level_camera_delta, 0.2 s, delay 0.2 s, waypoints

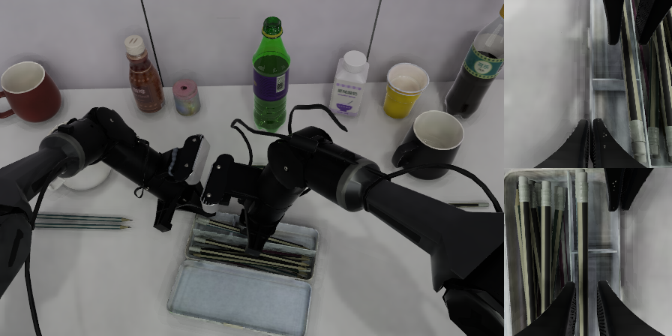R -13 661 327, -30 95 6, 22 1 98, 13. L -81 684 367, 65 75 -15, -20 -2 -98, 2. Camera 713, -1 84 55, 100 1 0

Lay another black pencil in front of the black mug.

R497501499501499500499 L500500500501499500498
